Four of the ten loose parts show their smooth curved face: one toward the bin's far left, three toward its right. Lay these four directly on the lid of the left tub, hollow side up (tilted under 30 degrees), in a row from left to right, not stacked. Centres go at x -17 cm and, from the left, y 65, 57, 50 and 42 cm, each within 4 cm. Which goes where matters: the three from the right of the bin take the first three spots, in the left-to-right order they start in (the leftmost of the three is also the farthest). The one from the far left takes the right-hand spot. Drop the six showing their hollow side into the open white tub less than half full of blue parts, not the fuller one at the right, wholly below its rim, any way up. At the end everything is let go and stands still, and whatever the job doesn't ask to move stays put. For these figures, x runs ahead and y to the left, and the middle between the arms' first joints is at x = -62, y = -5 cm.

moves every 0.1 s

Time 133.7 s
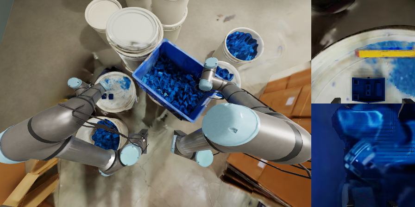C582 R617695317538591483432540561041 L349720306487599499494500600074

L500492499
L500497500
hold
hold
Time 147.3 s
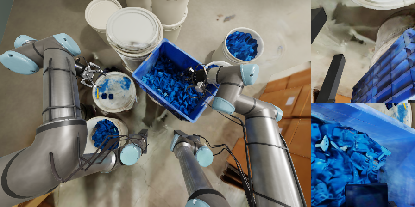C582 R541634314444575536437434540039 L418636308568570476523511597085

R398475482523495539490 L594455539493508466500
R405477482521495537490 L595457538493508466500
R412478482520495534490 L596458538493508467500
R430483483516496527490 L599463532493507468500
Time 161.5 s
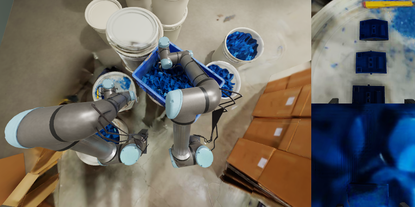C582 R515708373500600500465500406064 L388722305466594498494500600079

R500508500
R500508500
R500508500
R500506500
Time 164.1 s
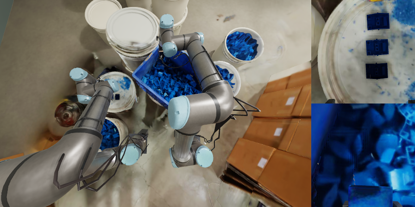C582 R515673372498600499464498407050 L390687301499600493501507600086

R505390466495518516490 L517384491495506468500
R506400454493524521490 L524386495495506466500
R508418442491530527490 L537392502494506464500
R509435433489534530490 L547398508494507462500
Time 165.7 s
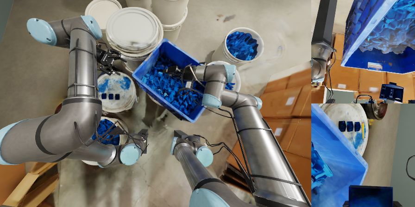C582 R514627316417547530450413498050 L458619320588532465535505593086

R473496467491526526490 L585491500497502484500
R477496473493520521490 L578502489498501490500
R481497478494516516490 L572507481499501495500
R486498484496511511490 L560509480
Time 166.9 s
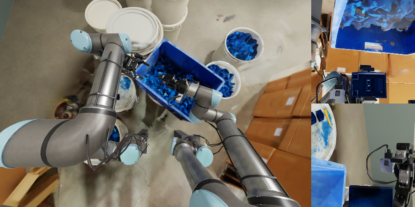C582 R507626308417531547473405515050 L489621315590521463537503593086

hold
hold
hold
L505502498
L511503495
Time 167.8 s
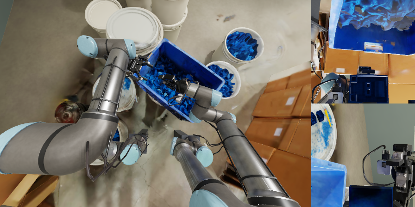C582 R507626308417531546473405515050 L496623312591521463537502593086

L545511481
L546511481
L541510482
L536509484
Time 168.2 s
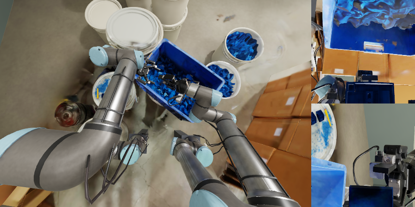C582 R507626308417531547473405515050 L506625308591521464537502593086

L525506489
L516504493
L509502496
L505501498
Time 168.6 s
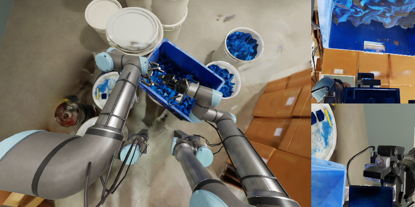C582 R507626308417531547473405515050 L511626306591521464537502593086

L502501498
hold
hold
hold
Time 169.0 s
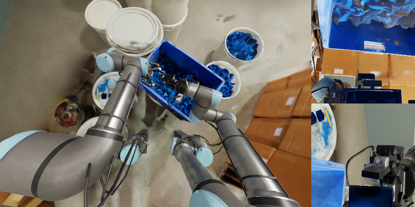C582 R507626308417531547473405515050 L512627305591521464537502593086

L499500501500500500460
L499500501500500500460
L499500501500500500460
hold
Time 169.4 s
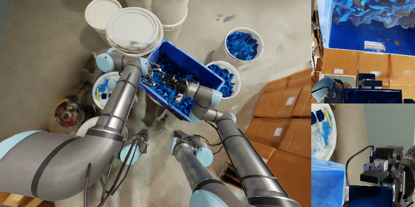C582 R507626308417531547473405515050 L512626305591521464537502593072

L499500501500500500460
L499500500500500500460
L499500500500500500460
L499500500500500500460
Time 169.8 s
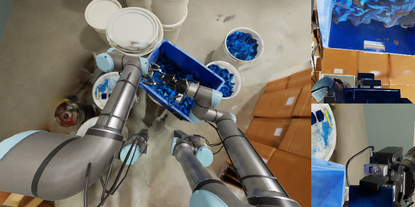C582 R507626308417531547473405515050 L512626306591521464537502593067

R500500500499501500520
R500500501499501500520
R500500501499501500520
R500500501500500500520
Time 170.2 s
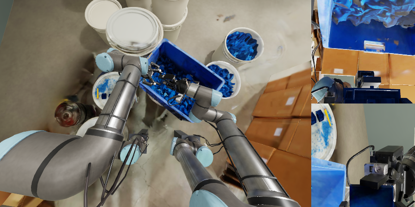C582 R507626308417531547473405515064 L511626305591521464537502593067

R504498498500500500512 L493499503
R508497495 L487498505
R520493489 L468493513
R530489482 L450489520
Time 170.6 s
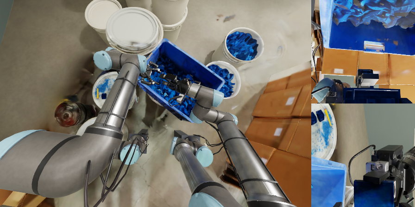C582 R509625307417531547473405515070 L508626307591521464537502593067

R541485476 L427489524501499504490
R538486477 L437492519501499504490
R541485476 L424494518501498507490
R535486478 L443497512501499506490
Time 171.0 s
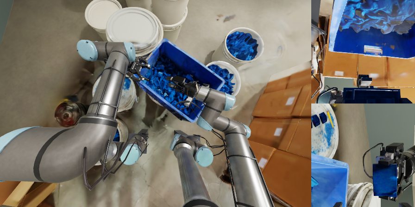C582 R518622302417532547473405516070 L492623312590524465536503593067

R537485477 L432504507502497513490
R540483475 L421511501503496519490
R535485477 L410521495505494527490
R530486480 L402526489506493533490
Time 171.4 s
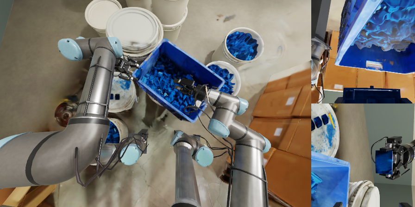C582 R528619297417531547473405516070 L474626313587537468533505594067

R520490485 L398532484507492538490
R512493490 L397536481507491540490
R506496495 L397538479507490541490
R503498498 L397538478507490542490
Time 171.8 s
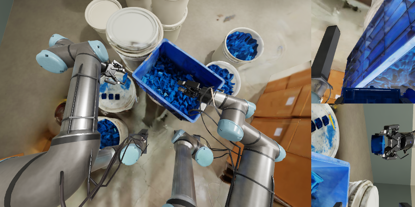C582 R531617294417531547473405516070 L450634308572565476524509597067

R501499499 L397538478507489542490
L397538478507490542490
L400544479508490542490
L402549480508490542490
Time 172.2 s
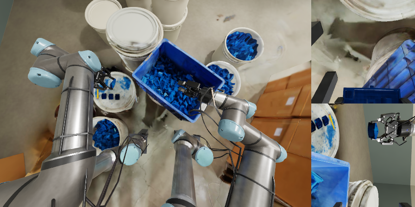C582 R532617294417531547473405515070 L426644303547587485513510599067

L412563483507490540490
L421575486507491538490
L440590492506492534490
L455601496505493530490
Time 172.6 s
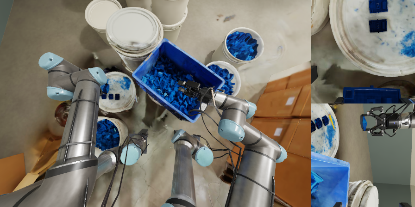C582 R532617294417531547473405515070 L406661300518598493503507600067

L474609501505494525490
L487615505504495521490
L497618507503496518490
L503620508503497516490
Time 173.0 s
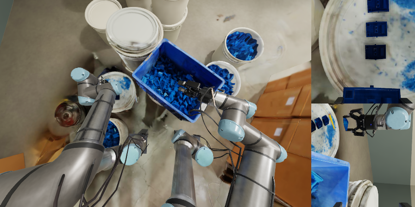C582 R532617294417531547473405515070 L401688301499600496498504600067

L506621508502497514490
L507621508502497513490
L507622507502497511490
L506622506502498510490
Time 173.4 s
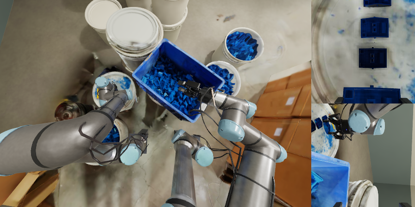C582 R532617294417531547473405515070 L402717304488599498495501600067

L505615503502498507490
L504607501501499505490
L503586499501499503490
L502566499
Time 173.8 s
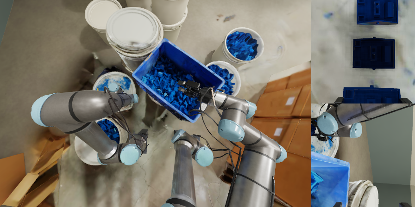C582 R532617294417531547473405515070 L403743304483599499494500600067

L501543499
L501526500
L501514500
L501507500
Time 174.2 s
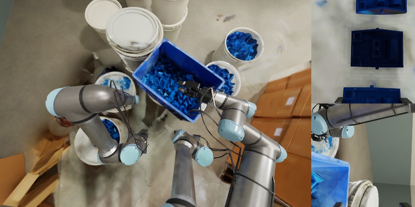C582 R531617294417531547473405515070 L403751304483598499494500600067

L500503500
hold
hold
L500501501
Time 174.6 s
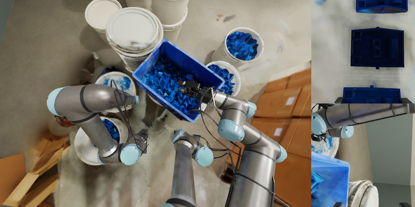C582 R531617294417531547473405515070 L403752304483598499494500600067

L500501501
L500502500
L500503500
L500503500
L500503500
L500503500
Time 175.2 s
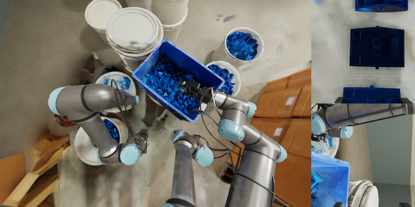C582 R531617294417531547473405515070 L403753304483598499494500600067

L500503500
L500503500
L500502500
L500503500
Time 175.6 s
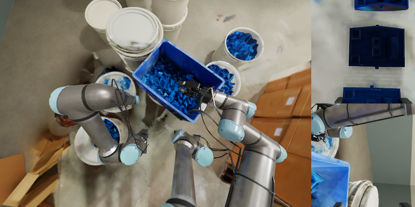C582 R531617294417531547473405515070 L403753304483598499494500600067

L500500500
hold
hold
hold
L500498499500500500514
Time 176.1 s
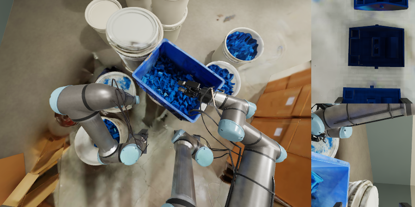C582 R531617294417531547473405515070 L403754305483598499494500600067

L500498499500500500514
L500498500500500500514
L500498500500500500514
L501493500500500500514
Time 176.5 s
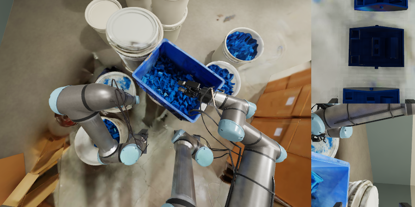C582 R531617294417531547473405515070 L403753305483598499494500600080

L503487500
L502470500
L502454500500500498500
L497439501500500497500
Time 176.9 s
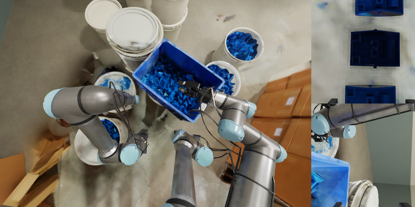C582 R531617294417531547473405515070 L404747305483599499494500600080

L493429501500500495500
L488423501500500494500
L486419501500500493500
L484418501500500493500
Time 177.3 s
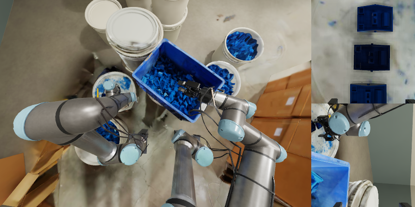C582 R531617294417531547473405515070 L402729305487599499494500600080

L482416503501500493500
L481416503501500493500
L481416503501500492500
L481418502501500492500
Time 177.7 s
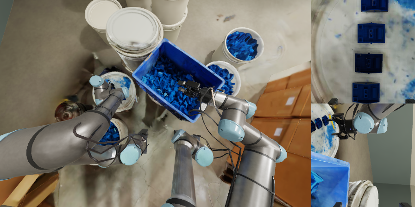C582 R531617294417531547473405515070 L397709305493600499494500600080

L481420502501500493500
L484434502500500494500
L487446502500500495500
L492464502500500497500
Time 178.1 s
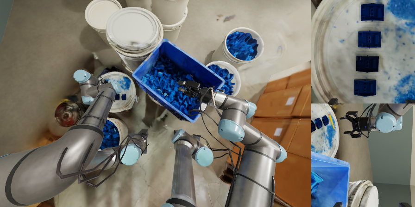C582 R531617294417531547473405515070 L393693305499600499494500600080

L495478501
L497488501
L498494501
L499497502
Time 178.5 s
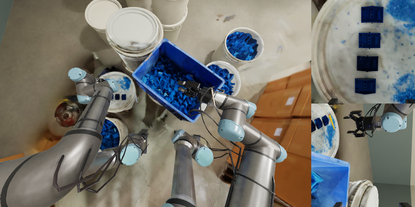C582 R531617294417531547473405515070 L393689305500600499494501600080

L499499502
hold
hold
hold
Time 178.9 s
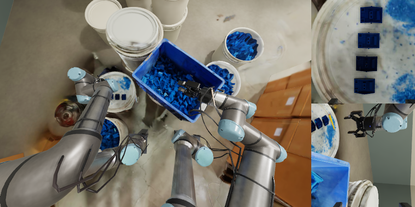C582 R531617294417531547473405515070 L392688306500600500494500600080

hold
hold
hold
hold
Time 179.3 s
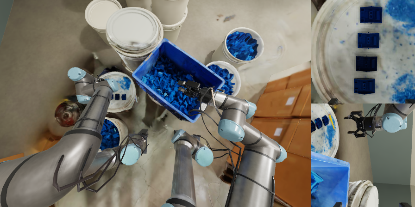C582 R531617294417531547473405515070 L392688306500600500494500600080

hold
hold
hold
hold
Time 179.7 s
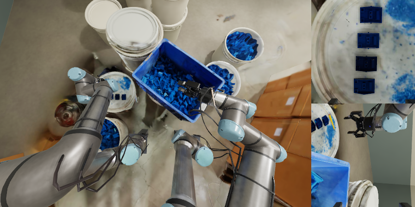C582 R531617294417531547473405515070 L392688306500600500494500600080

hold
hold
hold
hold
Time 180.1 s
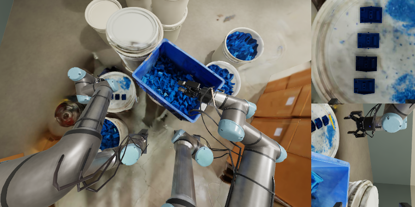C582 R531617294417531547473405515070 L392688306500600500494500600080

done
